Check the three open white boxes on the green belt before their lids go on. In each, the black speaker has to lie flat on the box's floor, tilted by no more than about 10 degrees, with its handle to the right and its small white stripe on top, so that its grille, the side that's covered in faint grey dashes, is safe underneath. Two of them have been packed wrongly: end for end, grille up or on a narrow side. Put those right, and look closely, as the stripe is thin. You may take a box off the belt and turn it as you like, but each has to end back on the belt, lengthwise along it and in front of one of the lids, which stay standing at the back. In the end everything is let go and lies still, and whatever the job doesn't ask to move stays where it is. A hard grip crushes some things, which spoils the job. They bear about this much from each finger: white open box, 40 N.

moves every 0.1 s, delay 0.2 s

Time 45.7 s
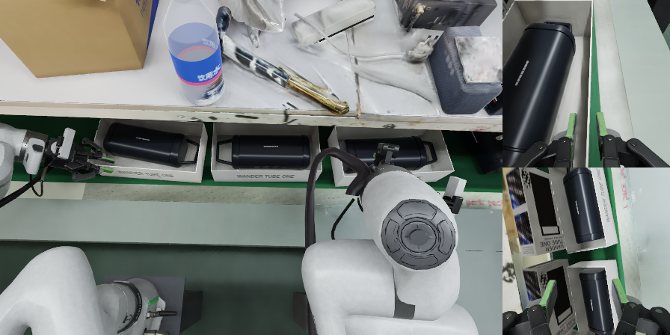C568 R567647306528582551488555418068e551626158 L392711336578563500500499400028e338631221

R548488495500495495500e495506499 L509481478499495501500
R548489494500494495500e496504499 L519485476498493505500
R549490494499492495500 L528489476497491508500
R554490493498490496500 L537491473497489512500
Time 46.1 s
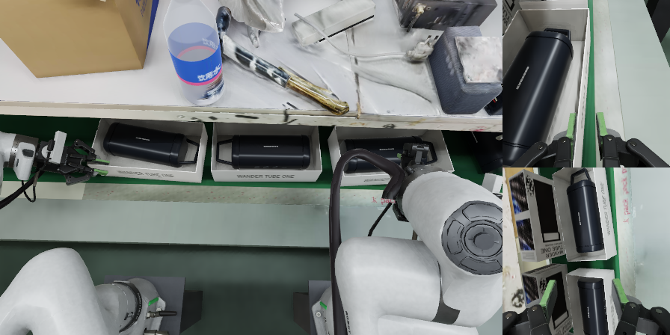C568 R579645304526582551494554416068e551626158 L392705331578563504503503400028e341629212

R545490494499492496500 L530497476496492512500
R545490494498491496500 L534499477495492515500
R547490494497489496500 L537499481495493517500
R551490493495488497500 L543498484494493519500
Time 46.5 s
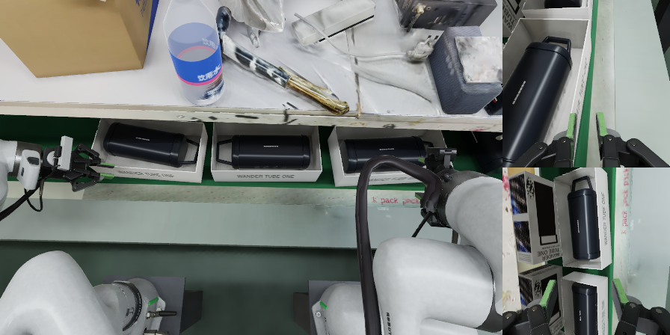C568 R590644302521583551502552415068e553626158 L401701326573568512511505401028e346624204

R551491493494486498500 L548498484494494521505
R548493493492485498500 L548499485494494522505
R544494493492485498500 L544501486494494522500
R538495494491484499500 L543502486494495523500
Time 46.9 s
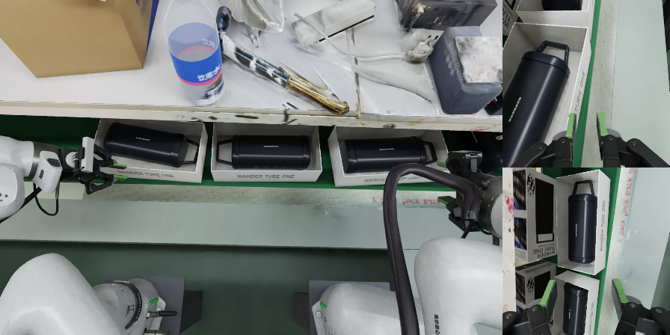C568 R601644299512585551514549414068e555622159 L413695324560578515514508401033e352614201

R534495495491482500500 L542503486494496524500e526453521
R528494497492484500500 L535506487495497521500e521461521
R522494499495489498500 L532506488495497521500
R518494500497495497500 L530506489496498519500
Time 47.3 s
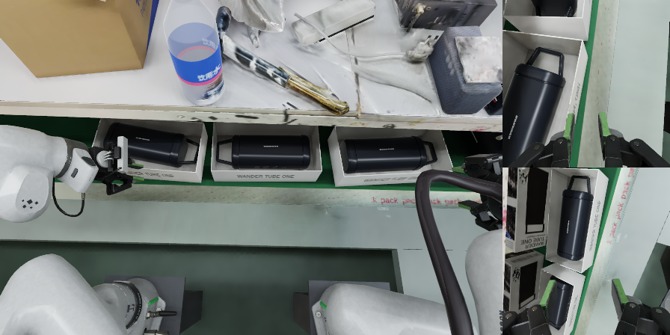C568 R607644297501589545527543414068e561615161 L426692322542589515515510402033e358604203

R515494499498498496500 L528506490496498518500
R514494498499499496500 L520509491496499514500
R514494498499500496500 L516511490496499514500
R514494498499500496500 L513512490496499514500
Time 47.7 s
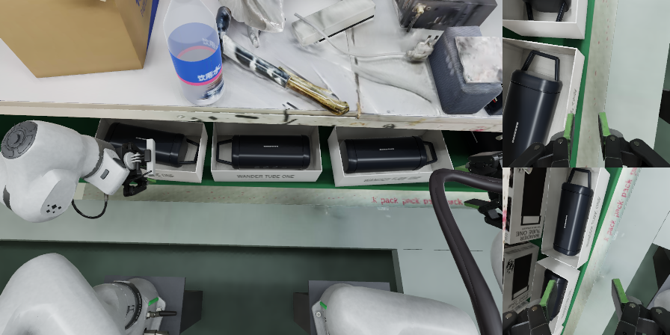C568 R609644298498590543531542414068e565612162 L434689320527595516513513402033e362598207

R511495498500500497500 L512511490496499515500
R508497499 L511511489496500515500e512479525
R504499500 L509512490496500513500e509482524
L508511491496500514500
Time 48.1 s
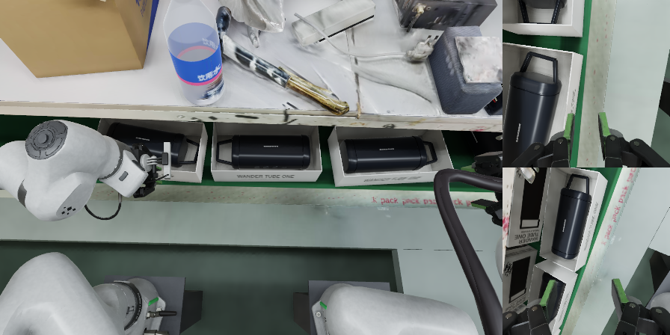C568 R612642297501590543532540414068e565611163 L437689319517597517511515402033e365593211

L507509492496500516500
L507508492496500519500
L505509494497500516500
L503510496497499512500
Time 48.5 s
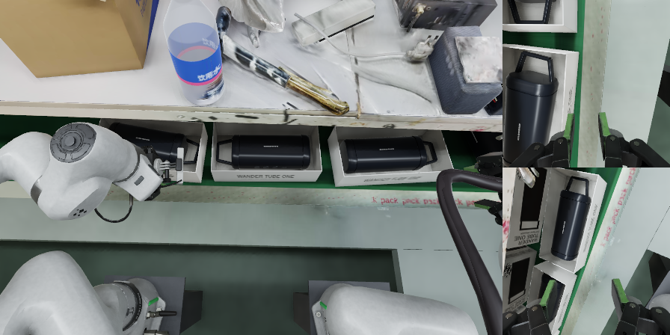C568 R612642297501590543532540414068e565611163 L440689317506598517507516402033e366590215

L500511497497499508500
L498511496496498506500
L498510495496498504500
L499509495497498504500
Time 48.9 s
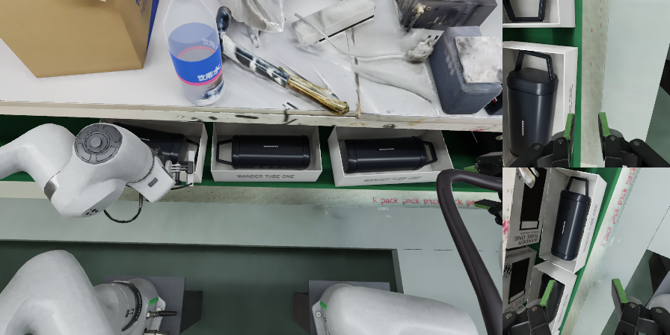C568 R612642297501590543532540414068e565611163 L441689318500599517505517402033e370587218

L500508495497499503500
L501506497498499502500
L500503498
L500501500
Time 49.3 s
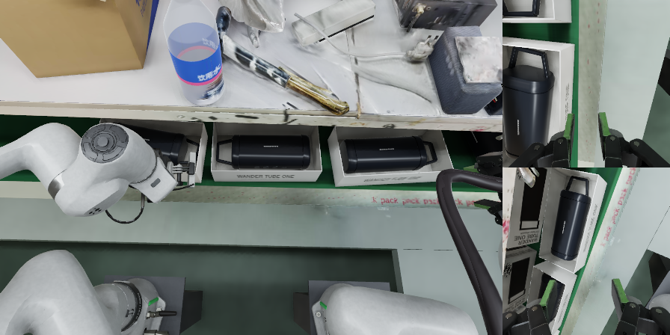C568 R612642297501590543532540414068e565611163 L440691316496599515506515401033e371585219

hold
hold
hold
L501499498
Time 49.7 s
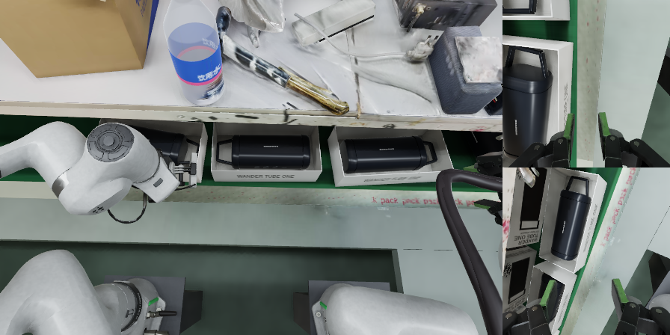C568 R612642297501590543533540414068e565611163 L440692317495599514506514401033e372584220

L501499498
L501499498
L501500498
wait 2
L501499499e500501498
L501497501501502500500e502500496
L502494504503504500500e507498493
